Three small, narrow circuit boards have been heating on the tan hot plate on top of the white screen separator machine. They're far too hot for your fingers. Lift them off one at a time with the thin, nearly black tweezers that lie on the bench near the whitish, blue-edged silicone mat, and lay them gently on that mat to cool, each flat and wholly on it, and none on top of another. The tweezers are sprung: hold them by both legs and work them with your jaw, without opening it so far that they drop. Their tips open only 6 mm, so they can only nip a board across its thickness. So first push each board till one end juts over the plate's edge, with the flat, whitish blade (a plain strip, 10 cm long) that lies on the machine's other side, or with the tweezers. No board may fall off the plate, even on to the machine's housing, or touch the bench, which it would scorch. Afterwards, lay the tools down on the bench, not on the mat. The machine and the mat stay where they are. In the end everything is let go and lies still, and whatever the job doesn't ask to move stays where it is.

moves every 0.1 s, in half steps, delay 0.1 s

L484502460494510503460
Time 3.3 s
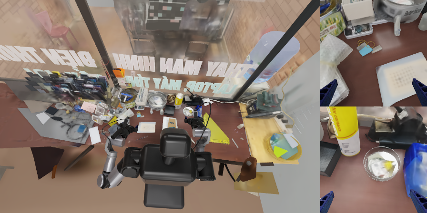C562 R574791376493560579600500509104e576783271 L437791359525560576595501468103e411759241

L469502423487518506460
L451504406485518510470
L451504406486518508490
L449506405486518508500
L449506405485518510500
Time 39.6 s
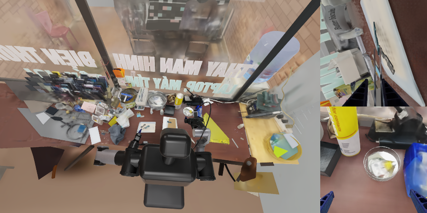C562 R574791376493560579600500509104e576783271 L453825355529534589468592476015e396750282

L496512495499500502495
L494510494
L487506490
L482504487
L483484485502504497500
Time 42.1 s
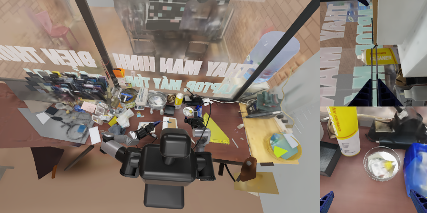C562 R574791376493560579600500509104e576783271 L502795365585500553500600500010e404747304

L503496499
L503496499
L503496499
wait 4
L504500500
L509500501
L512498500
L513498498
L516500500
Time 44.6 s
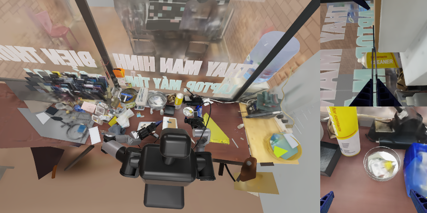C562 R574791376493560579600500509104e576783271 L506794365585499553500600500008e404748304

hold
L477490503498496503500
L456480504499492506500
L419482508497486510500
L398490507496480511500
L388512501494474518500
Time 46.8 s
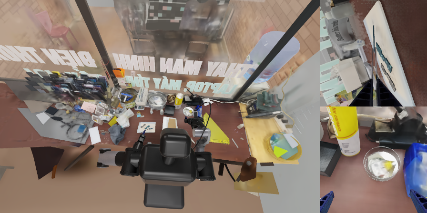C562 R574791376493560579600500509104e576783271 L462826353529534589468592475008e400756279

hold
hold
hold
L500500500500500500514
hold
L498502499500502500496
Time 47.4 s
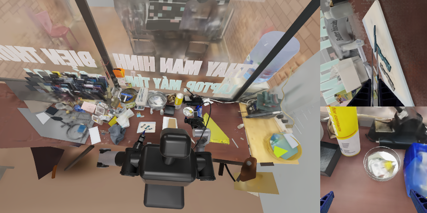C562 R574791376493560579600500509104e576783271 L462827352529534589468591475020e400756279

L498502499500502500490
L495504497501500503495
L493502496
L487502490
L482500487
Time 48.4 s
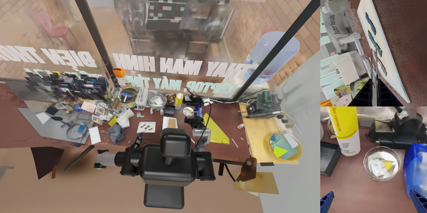C562 R574791376493560579600500509104e576783271 L455826348529534589467591476010e397752276

L503496499
L503496499
L503496499
hold
hold
hold
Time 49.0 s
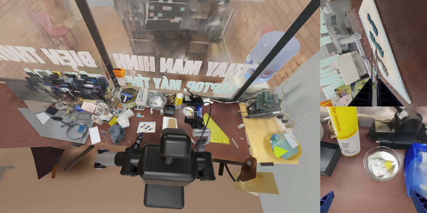C562 R574791376493560579600500509104e576783271 L455826348529534589467591476010e397751276

hold
L501494494489494484495
L502486489477486468495
L505482487476484462495
L507484488476484462495
L505490487474484461495
L507490488476484462495
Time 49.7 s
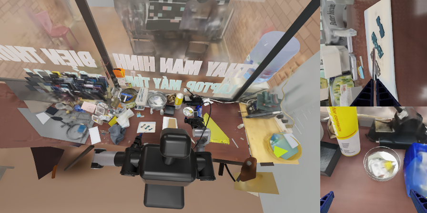C562 R574791376493560579600500509104e576783271 L456823344530544585502588453006e393744276

L505498487475484464509
L505502487476484462500
L505504487476484462500
L504510486475484464500
L504512486475484464500
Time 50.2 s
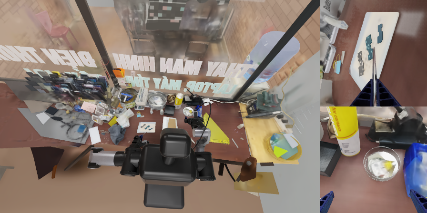C562 R574791376493560579600500509104e576783271 L457825340533552579535571438006e391739277

L504514486475484464500
L503516488475484464500
L500518488475484464500
L497520489476484465500e496492486
L495520488475484467500e499496483
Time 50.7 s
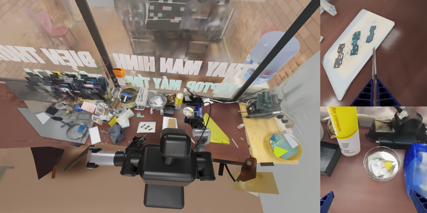C562 R574791376493560579600500509104e576783271 L459828336542557571564537433006e390735277

L495524488475484467500
L497524489476484465500
L495534492480488474500
L493540496487492483500
L495526501495496492500
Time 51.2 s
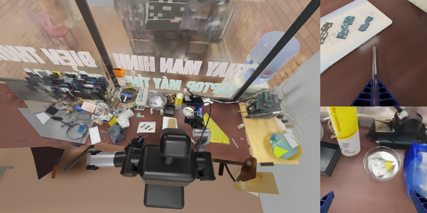C562 R574791376493560579600500509104e576783271 L460834333550557565578502438006e390736274

L492512505
L495504504
L498502503
L498502503
L498502503
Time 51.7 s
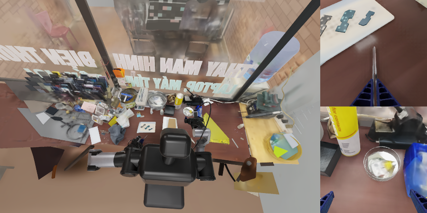C562 R574791376493560579600500509104e576783271 L459836332551557565579500438006e390738273

L498502503
hold
hold
L498500499499500502534
L498500499499500502534
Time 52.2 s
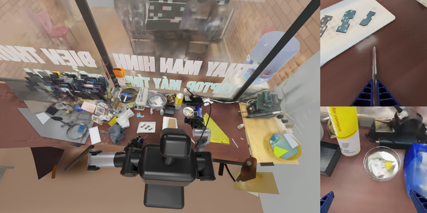C562 R574791376493560579600500509104e576783271 L459837333550557565579500439012e390738274

L502496497498500499522
L504494493
L501478494
L500462496
L493442489
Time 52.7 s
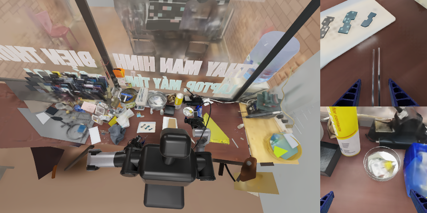C562 R574791376493560579600500509104e576783271 L458833332550558564579500439039e389733274

L487428478
L484424472
L485424470
L492454482
L501484494
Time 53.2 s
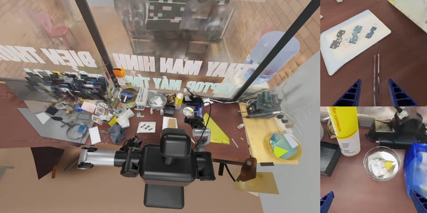C562 R574791376493560579600500509104e576783271 L454818328550558565579500439039e387718275

L503496499
L503496499
L503498499
L503498499
hold
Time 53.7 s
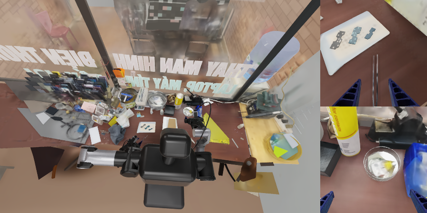C562 R574791376493560579600500509104e576783271 L454817327550558565579500439039e387716275

hold
hold
hold
hold
hold
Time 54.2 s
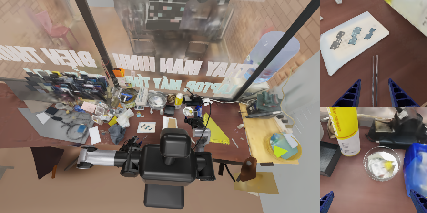C562 R574791376493560579600500509104e576783271 L454817327550558565579500439039e387716275

hold
hold
hold
hold
hold
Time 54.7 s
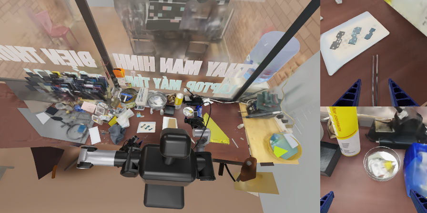C562 R574791376493560579600500509104e576783271 L454817327550558565579500439039e387716275

hold
hold
hold
hold
hold
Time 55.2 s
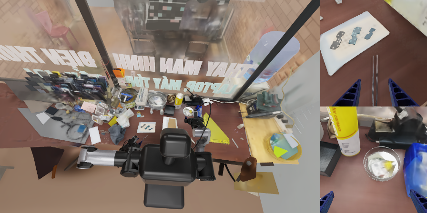C562 R574791376493560579600500509104e576783271 L454817327550558565579500439039e387716275

done
